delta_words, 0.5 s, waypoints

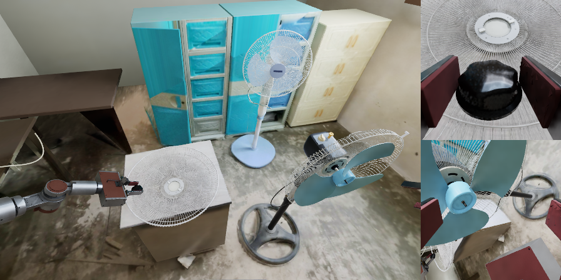R 643 574 328, -30 68 66, 59 68 -43, 84. L -333 785 489, 66 64 40, 52 0 -86, 47. Base. Camera 886, 0 70 71, 100 0 0

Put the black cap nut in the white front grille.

R right 0 tipaway 0 L right 20 down 18 away 12 tipaway 0 close 41 B500500500
